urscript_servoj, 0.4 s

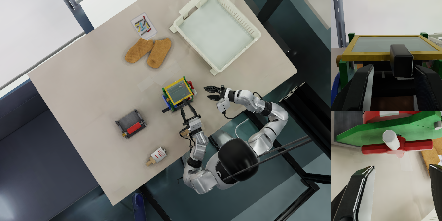R joints -17 -62 3 -37 -1 19 46, 298 -107 140, 63 60 -49, 64 -5 77, 39. L joints -14 11 -42 -34 -4 25 41, 306 16 155, 98 -14 16, -14 -99 -1, 31. Camera 188 191 1474, 11 -7 -99, -55 -84 0
servoj([-0.3000, -1.0816, 0.0502, -0.6407, -0.0123, 0.3336, 0.8041]) # right
rq_move(132) # right
servoj([-0.2420, 0.1850, -0.7352, -0.6000, -0.0718, 0.4284, 0.7217]) # left
rq_move(158) # left

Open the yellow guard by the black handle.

rq_move(137) # right
servoj([-0.2852, 0.1406, -0.7579, -0.4758, -0.0001, 0.3188, 0.7549]) # left
rq_move(226) # left
